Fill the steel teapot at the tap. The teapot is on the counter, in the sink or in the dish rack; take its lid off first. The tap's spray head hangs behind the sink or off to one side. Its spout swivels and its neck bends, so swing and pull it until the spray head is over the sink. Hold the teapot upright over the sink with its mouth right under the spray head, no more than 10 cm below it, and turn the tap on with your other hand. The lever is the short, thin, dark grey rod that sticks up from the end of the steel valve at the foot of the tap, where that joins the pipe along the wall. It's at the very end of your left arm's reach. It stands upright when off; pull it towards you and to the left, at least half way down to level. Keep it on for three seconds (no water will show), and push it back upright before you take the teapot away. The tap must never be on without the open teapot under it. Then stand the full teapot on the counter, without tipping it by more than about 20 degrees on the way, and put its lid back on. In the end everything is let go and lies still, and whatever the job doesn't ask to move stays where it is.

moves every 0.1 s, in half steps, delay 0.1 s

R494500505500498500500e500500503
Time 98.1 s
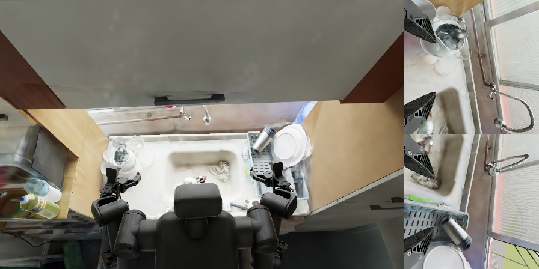C561 R576805373477559578596500528095e567794255 L406806366516560578598500480096e419793247

R473498518503492500500e503502510
R446496535505482503500e507504520
R416492550509474505500e510506533
R390488559511466504500e513508544
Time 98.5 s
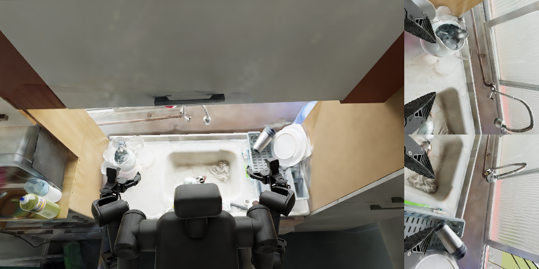C561 R566805379468556577592501538095e568794259 L406806366516560578598500480096e419793247

R363486561512460505500e516508557
R342482560514454507500e519506565
R325482550514448504500e521502571
R315482535515446503500e523498577
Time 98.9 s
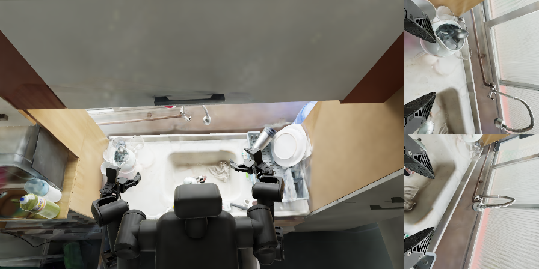C561 R535802390442547566575500566095e572795270 L406806366516560578598500480096e419793247

R310488516515444503500e523494577
R313498495513442500500e524488582
R323510476510444499500e526484583
R339524461509446498500e529478581
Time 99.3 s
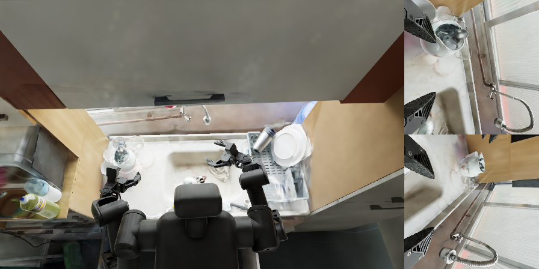C561 R496801389419540542543494590095e576793285 L406806366516560578598500480096e419793247

R363544446506450495500e529472578
R392558440504454492500e529468575
R423574437499458490500e529464572
R454584442498464488500e530460566
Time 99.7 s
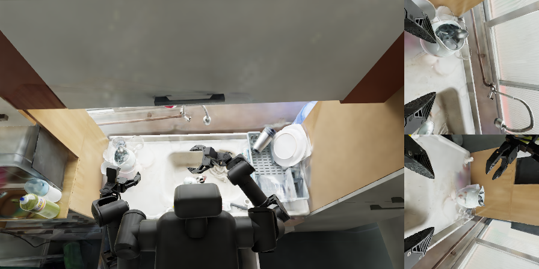C561 R471812376410542513510491599095e582788300 L406806366516560578598500480096e419793247

R484594450497470484500e530456561
R512596461496476483500e529456554
R535594473496482485500e529456546
R555590485496488485500e531456540
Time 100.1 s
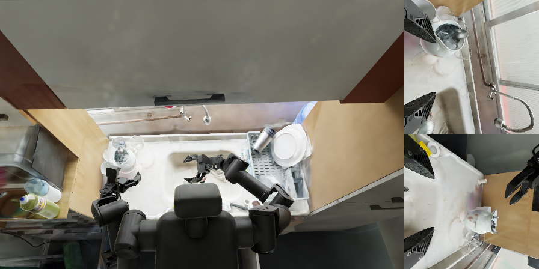C561 R470830366413549495491494599095e587780310 L406806366516560578598500480096e419793247

R569586495496492483500e528456534
R575574505497496484500e524460529
R574560511498500486500e522464523
R571550513498502488500e520470517
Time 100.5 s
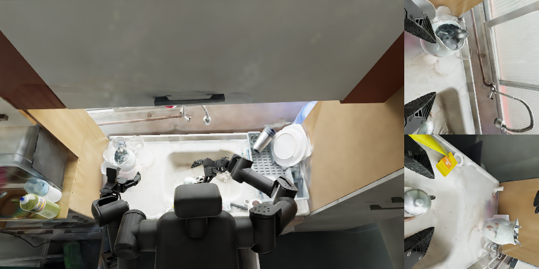C561 R484846365419558490487499599095e592772316 L406806366516560578598500480096e419793247

R560536512499502490500e516476513
R549528511499502493500e511482509
R528514508e505490506
R514506507e503496503
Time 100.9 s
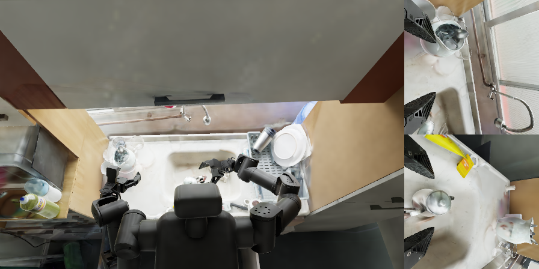C561 R493852367421561491488500599095e595768318 L406806366516560578598500480096e419793247

R503500503
hold
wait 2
R486512499502500499492
R471526496502500499492
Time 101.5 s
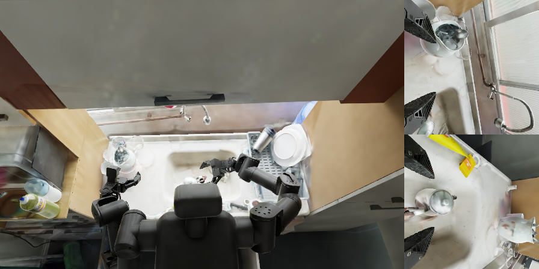C561 R493852368422561491489500599094e593769318 L406806366516560578598500480096e419793247

R461534491499498498484
R461536488499498498484
R475520492500500500484
R478518492498500501484
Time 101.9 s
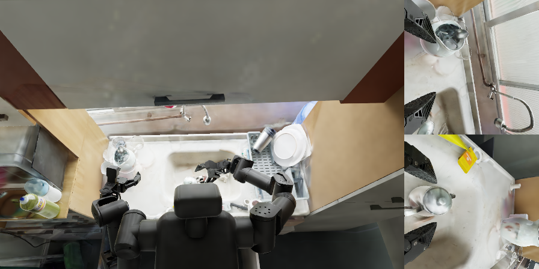C561 R486858367422562491488500599075e588772320 L406806366516560578598500480096e419793247

R478522495500500500484
R475522492500500500484
R485512492500500500484
R491510495500500500484
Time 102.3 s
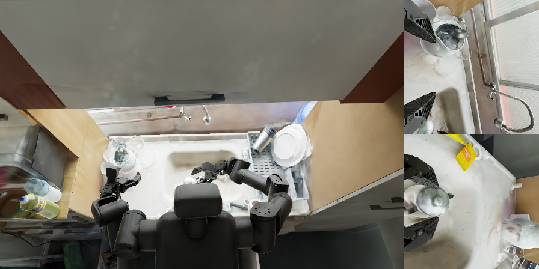C561 R483861366422562491488499599055e585774320 L406806366516560578598500480096e419793247

R489512496500500500485
R488512495500500500490
R491510495499498498495
R492510496
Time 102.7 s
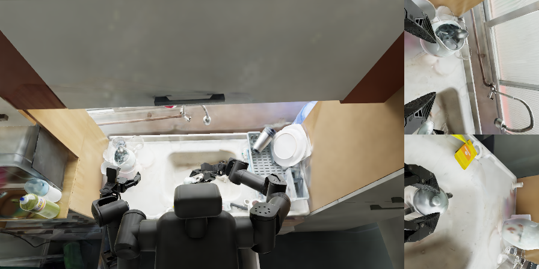C561 R481863366422562491488500599041e583775320 L406806366516560578598500480096e419793247

R490510498
R490508498
R492506496
R497504497
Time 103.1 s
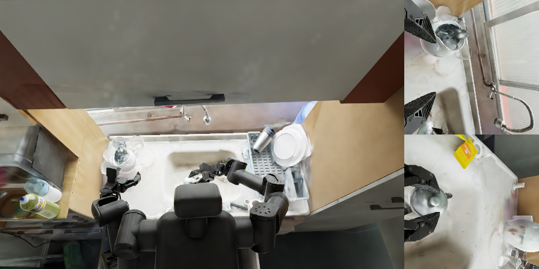C561 R480864366422562491488500599041e581776321 L406806366516560578598500480096e419793247

R499504496
R500504497
R500502497
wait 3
R500502500500500500492
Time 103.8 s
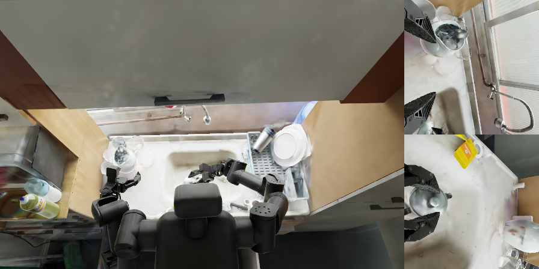C561 R480865365422562490488500599041e581776321 L406806366516560578598500480096e419793247

R500500500500500500492
R500502500500500500484
R502502499500502500484
R503504500500502500484
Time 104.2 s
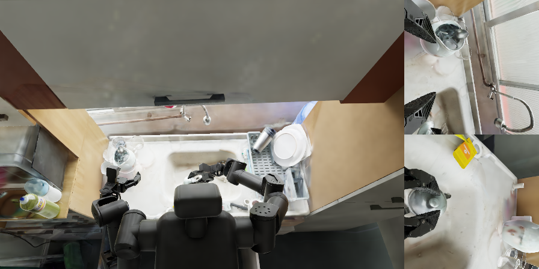C561 R479864365422562491488499599027e581776321 L406806366516560578598500480096e419793247

R504506499499500498484
R506506500499500498486
R504506499499500498488
R504506499499500498492
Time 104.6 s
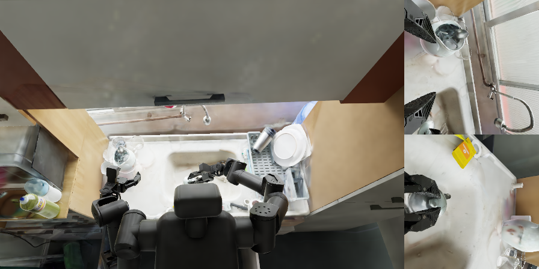C561 R479864366422561491488500599020e581776321 L406806366516560578598500480096e419793247

R504506499500500500492
R504476499502502499492
R503446497
R493420498
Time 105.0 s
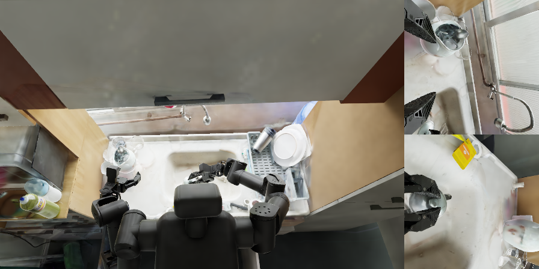C561 R480861364423563491489501599020e584774321 L406806366516560578598500480096e419793247

R484410503
R468426487501502504490
R454444476503506503490
R441464461501506504490
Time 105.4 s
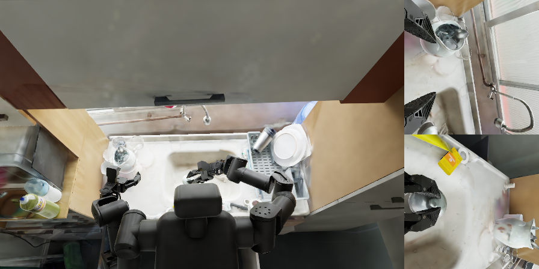C561 R476849362423564494492500600020e589771321 L406806366516560578598500480096e419793247

R436476455501506504490
R436484452500508503490
R432482447500508506490
R432484447500506506490
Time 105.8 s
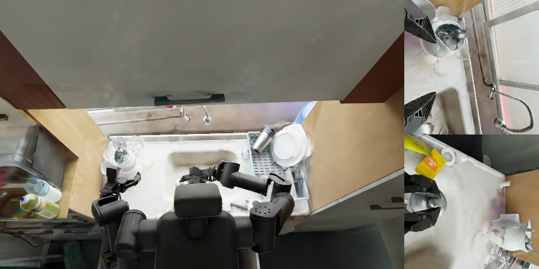C561 R465847354423563500499499600020e587774319 L406806366516560578598500480096e419793247

R432486447498506504490
R453484466
R452484465500504506490
R445488463501508502490
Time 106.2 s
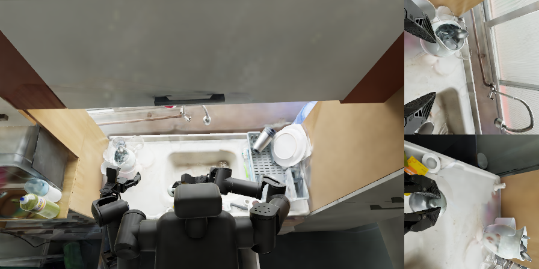C561 R456847347423563504504499600020e582778318 L406806366516560578598500480096e419793247

R430482444498506504490
R450480466500502506490
R453484466500504506490
R446486464500508503490
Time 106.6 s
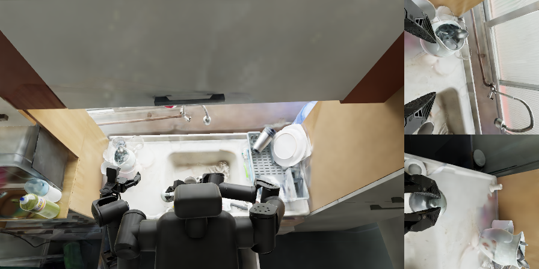C561 R447847340423563508509498600020e575782316 L406806366516560578598500480096e419793247

R433482449498506504490
R452482465500504506490
R461486470498504504490
R465488477
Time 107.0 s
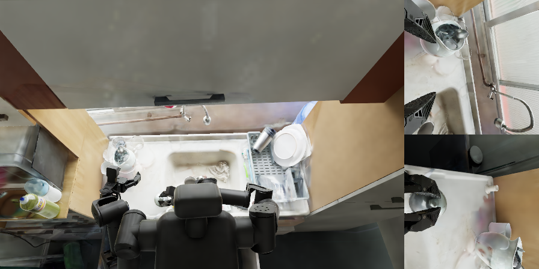C561 R439846333424564511513499599020e569786313 L406806366516560578598500480096e419793247

R461484475500504506490
R470488483500504506490
R476492481
R480490488500502503490
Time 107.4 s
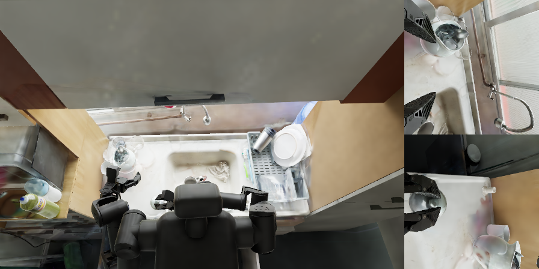C561 R434845329423562512515500599020e565789311 L406806366516560578598500480096e419793247

R482490491
R484490493
R485490494500502503490
R485490494
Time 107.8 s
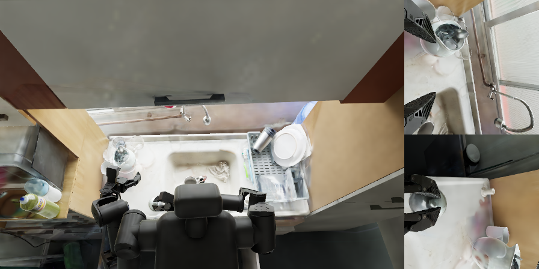C561 R432845327423563513516499599020e563790310 L406806366516560578598500480096e419793247

R484490493500502503490
R487490498
R490490498
R494492502
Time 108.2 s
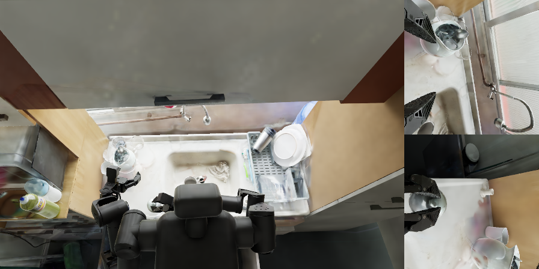C561 R430845326423562514517500599020e562790309 L406806366516560578598500480096e419793247

R494492502
R494490502
R494490502
R496492501
R496494501
R498496501
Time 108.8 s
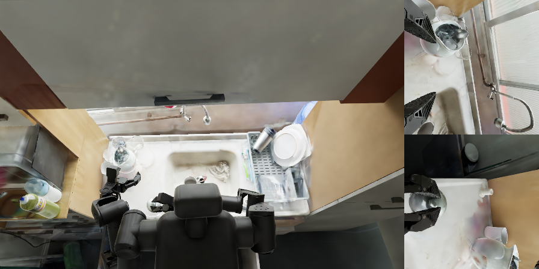C561 R430844326423562514517500599020e562790309 L406806366516560578598500480096e419793247

hold
hold
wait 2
R494522502
R488542502
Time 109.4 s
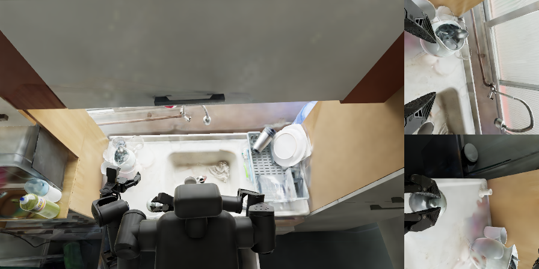C561 R429844327422561514518500598020e561790309 L406806366516560578598500480096e419793247

R492544496
R492536494
R490530498
R493528498
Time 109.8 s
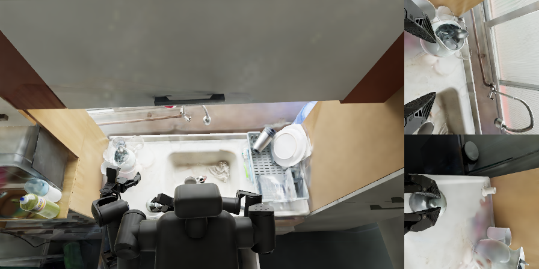C561 R427852328422561514518500598020e559791308 L406806366516560578598500480096e419793247

R495522497
R496518495
R496516495
R497512497
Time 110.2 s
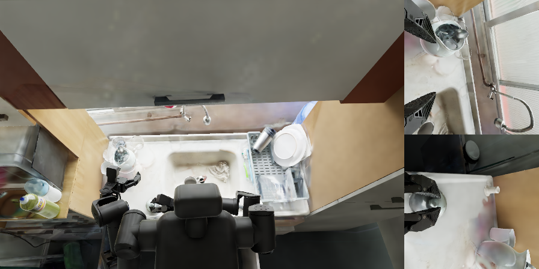C561 R426855328422561514518500598020e557791308 L406806366516560578598500480096e419793247

R497512497
R499514496
R500514494
R500510494
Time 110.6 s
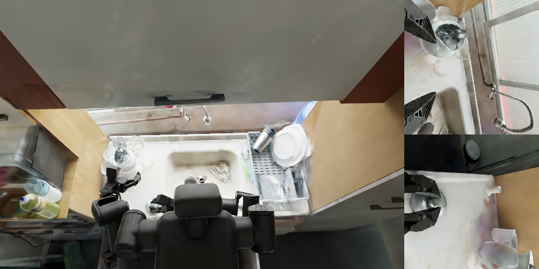C561 R426857328422561514518500598020e557792307 L406806366516560578598500480096e419793247

R499506496
R502506496
R502506496
R502506496
R502506496
R502506496
R503506497
R503506497
R503506497
R503506497
R503506497
R503506497
R503506497
R503506497500500497540
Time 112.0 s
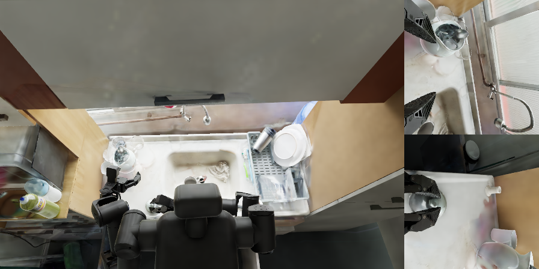C561 R425857328422561514517500598020e556792307 L406806366516560578598500480096e419793247

R503506497500500497540
R504504499499500498540
R503500500500500500540
R500496503500500500539
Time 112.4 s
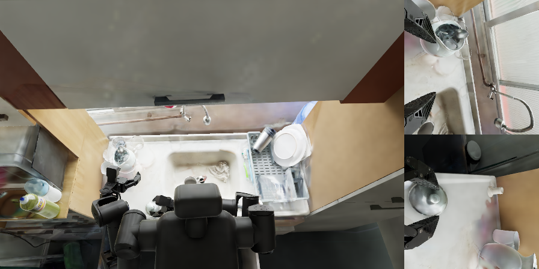C561 R426859327423562514517500598067e556792307 L406806366516560578598500480096e419793247

R497494503501500502528
R494492502501500502515
R497494503501500502505
R497496503
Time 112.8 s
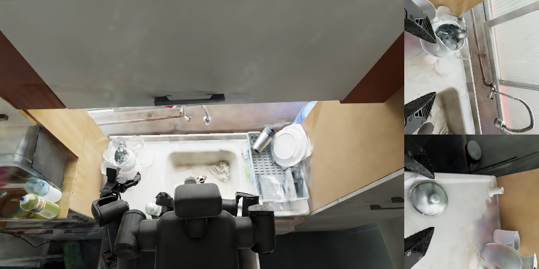C561 R426858327423562514517500599095e557792307 L406806366516560578598500480096e419793247

hold
hold
R513476500
R526452497
R536440496
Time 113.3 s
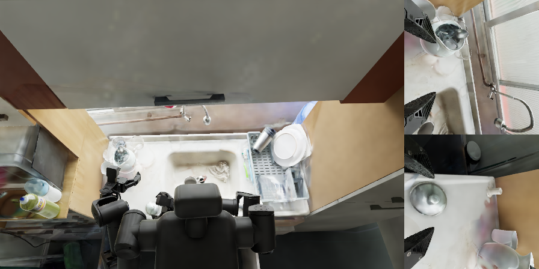C561 R428853326423562514517499599095e559791308 L406806366516560578598500480096e419793247

R541438496
R539444496
R540460508 L525502518503502500500
R547474515500496500500 L548504535507504499500e506504508
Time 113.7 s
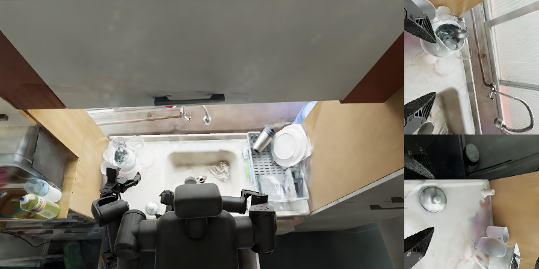C561 R435842326422561514517500599095e568789309 L407807368516559579598501480096e420794248

R553480523 L566504544509506498500e509506511
R537486519 L540506526
R540500526499496498500 L546504529506504498500
R551510536499490498500 L552504537507502496500
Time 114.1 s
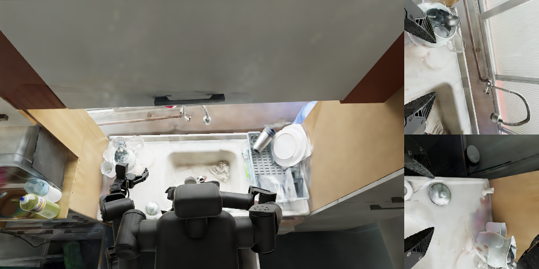C561 R443839328422561510513501599095e576785311 L417807375518555581597501477096e421795249

R565514555503492497500 L566506541507504496500e507506515
R545512538 L546502529506504498500e491500508
R545516535500496497500 L542504528504504499500
R551514538500492500500 L549506537507504499500
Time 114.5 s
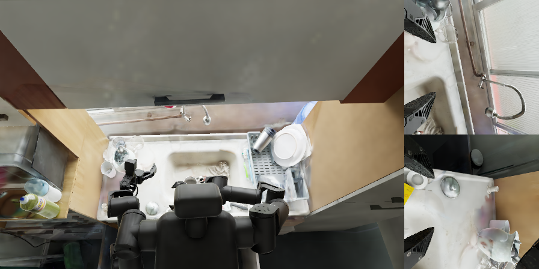C561 R452841335421561505507501600095e584780314 L427808381520552583597501476096e423796252

R565520555502492499500 L564504542509506498500
R545516535 L542504528e490502513
R547516537502496496500 L543502529506504498500e484500516
R549514537500492497500 L547504537507504499500
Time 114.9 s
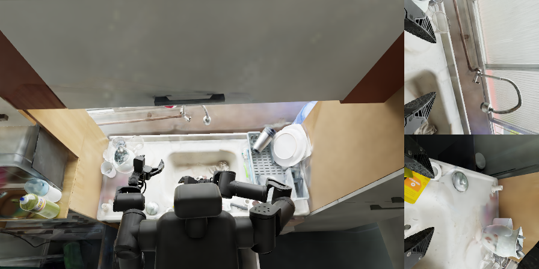C561 R462843343421561501502500600095e590775315 L436809389523547585596501473096e424797255

R562520552500494497500 L565508540506506498500
R547514537 L546504529504504499500
R547518537502496499500 L546502529507502499500e486500520
R551520538500492500500 L551504538507502499500e482500525
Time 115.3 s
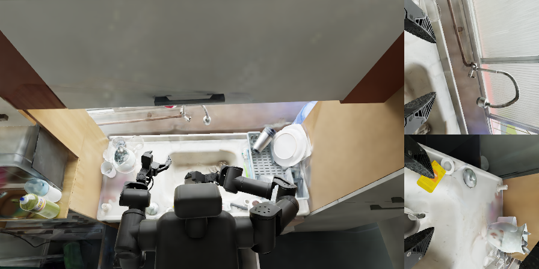C561 R471845350421561497497500600095e593772316 L446810396525542587596501472096e424798260

R564530548500494497500 L562510539507506499500
R544522534 L543502529507504499500
R539526530502496499500 L544504528504504499500
R541530531500492500500 L551504538507504499500e491502539
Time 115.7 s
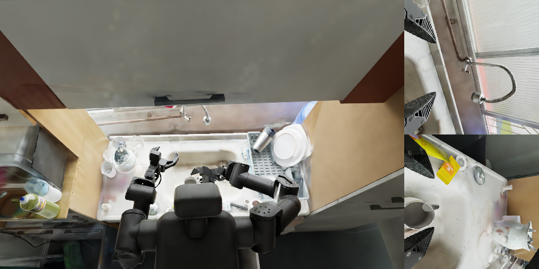C561 R480850357421561494492499600095e594770316 L456811402528539588595502469096e423798265

R552540537500494497500 L564502545509504498500e489500546
R535528526 L540506529
R533532524499496498500 L544502528504504499500
R540540526498492501500 L552502537507504499500
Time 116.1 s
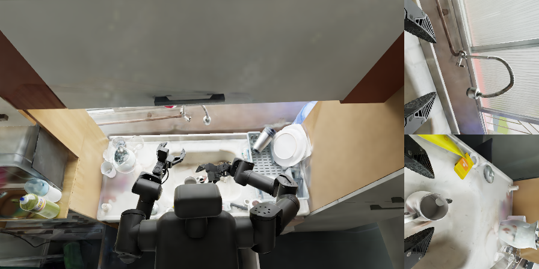C561 R488856363422561490487500599095e592771318 L466812409530535589594503467096e422799272

R551550536499494498500 L564504542509506498500e500500547
R533536524 L543504529506504498500e485496538
R510514512 L539506530506504500500
L551504538507504499500
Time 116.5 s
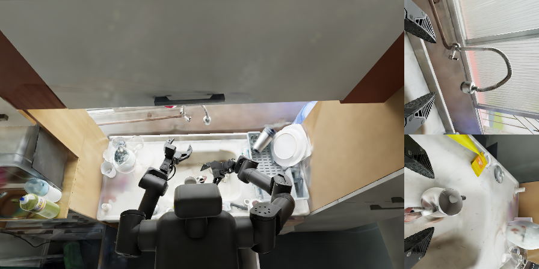C561 R495862368422562488485500599095e588773319 L475813416533530590593504465096e424798279

L564504542507504499500
L543502529e496494542
L543502529504502499500e490490545
L548502538508504501500
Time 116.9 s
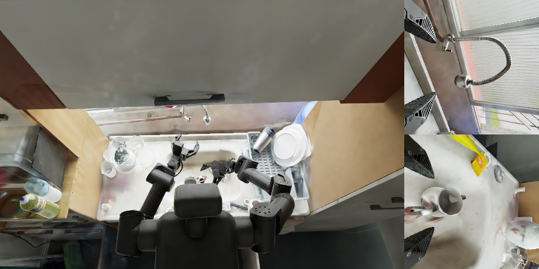C561 R495862368422562488485500599095e588773319 L485814423534526590593504463096e427798287

L562504539509506498500
L544504528504504499500
L535504523503502500500e498488541
L533498524506502500500e492486543
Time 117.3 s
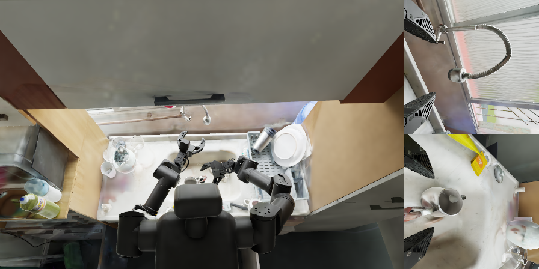C561 R495862368422562488485500599095e588773319 L495815429537522590592504462096e430797294

L529500522505504503500
L524502519
L520500514503502497500
L519498510e492488525
